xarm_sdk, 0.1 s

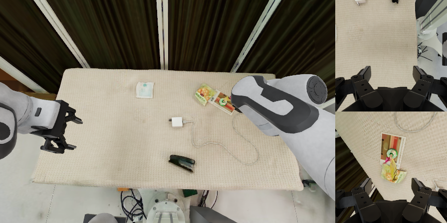R 565 -261 202, 39 20 -90, -88 38 -30, 70. L 327 318 297, 1 -26 -97, -100 -1 0, 75. Camera 199 7 867, 38 3 -92, 9 -100 0
right.set_servo_cartesian([564.5, -260.7, 202.1, -161.8, 19.1, -107.2])
right.set_gripper_position(704)
left.set_servo_cartesian([327.2, 318.4, 297.3, -179.8, -14.9, -89.4])
left.set_gripper_position(748)

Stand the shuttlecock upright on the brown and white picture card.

right.set_servo_cartesian([557.7, -263.7, 212.0, -162.2, 19.0, -107.4])
right.set_gripper_position(705)
left.set_gripper_position(749)
